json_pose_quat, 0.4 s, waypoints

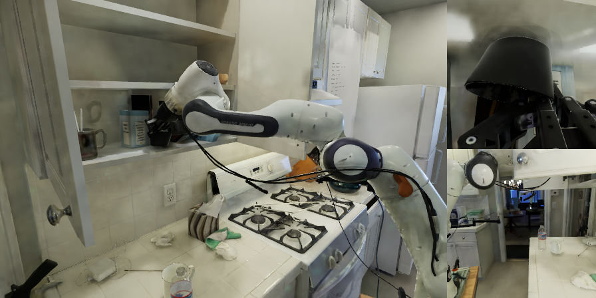R 878 -1 528, 77 -12 -63, 15 99 0, 8. Camera 251 659 667, 44 -87 -22, -89 -45 0
{"arm": {"position": [0.878, -0.001, 0.528], "rotation": [0.431, 0.065, 0.899, -0.034], "gripper": 0.008}}

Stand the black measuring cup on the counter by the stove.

{"arm": {"position": [0.749, 0.063, 0.531], "rotation": [0.429, 0.077, 0.899, -0.039], "gripper": 0.000}}
